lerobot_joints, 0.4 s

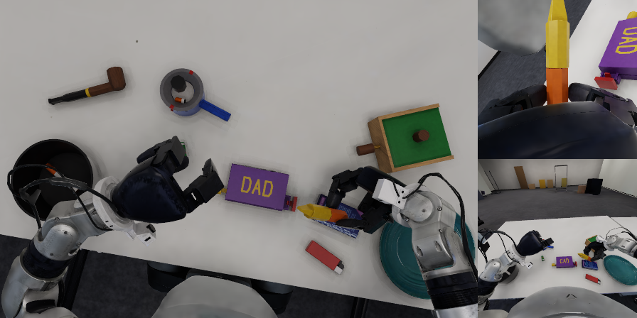R joints -53 -71 79 6 41 17 43, 242 -147 88, -70 61 -36, 69 48 -54, 21, tips -19 66 118, -19 103 118, -53 46 56. L joints 3 49 -3 -30 57 -29 12, 271 90 185, 66 -32 -68, 5 -89 46, 35, tips 9 62 124, 14 112 123, 51 52 62. Camera 234 20 751, 10 2 -99, 22 -98 0
{"right_j1.pos": -53.4, "right_j2.pos": -71.1, "right_j3.pos": 79.0, "right_j4.pos": 5.9, "right_j5.pos": 41.1, "right_j6.pos": 17.2, "right_j7.pos": 42.7, "right_grip.pos": 22, "right_thumb_x.pos": -19.2, "right_thumb_y.pos": 66.4, "right_thumb_z.pos": 118.3, "right_index_x.pos": -19.5, "right_index_y.pos": 102.6, "right_index_z.pos": 118.5, "right_middle_x.pos": -52.7, "right_middle_y.pos": 46.4, "right_middle_z.pos": 55.7, "left_j1.pos": 3.5, "left_j2.pos": 48.6, "left_j3.pos": -3.2, "left_j4.pos": -30.4, "left_j5.pos": 57.4, "left_j6.pos": -28.8, "left_j7.pos": 11.6, "left_grip.pos": 38, "left_thumb_x.pos": 8.9, "left_thumb_y.pos": 62.0, "left_thumb_z.pos": 124.1, "left_index_x.pos": 14.1, "left_index_y.pos": 112.3, "left_index_z.pos": 122.7, "left_middle_x.pos": 50.7, "left_middle_y.pos": 51.9, "left_middle_z.pos": 61.7}

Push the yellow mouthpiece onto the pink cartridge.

{"right_j1.pos": -47.0, "right_j2.pos": -80.8, "right_j3.pos": 75.0, "right_j4.pos": 5.0, "right_j5.pos": 31.0, "right_j6.pos": 4.5, "right_j7.pos": 37.8, "right_grip.pos": 0, "right_thumb_x.pos": -19.2, "right_thumb_y.pos": 66.6, "right_thumb_z.pos": 118.2, "right_index_x.pos": -19.6, "right_index_y.pos": 103.0, "right_index_z.pos": 118.6, "right_middle_x.pos": -52.7, "right_middle_y.pos": 46.4, "right_middle_z.pos": 55.7, "left_j1.pos": 3.5, "left_j2.pos": 48.6, "left_j3.pos": -3.2, "left_j4.pos": -30.4, "left_j5.pos": 57.4, "left_j6.pos": -28.9, "left_j7.pos": 11.6, "left_grip.pos": 45, "left_thumb_x.pos": 8.7, "left_thumb_y.pos": 62.4, "left_thumb_z.pos": 124.1, "left_index_x.pos": 14.0, "left_index_y.pos": 111.7, "left_index_z.pos": 122.6, "left_middle_x.pos": 50.7, "left_middle_y.pos": 51.9, "left_middle_z.pos": 61.7}
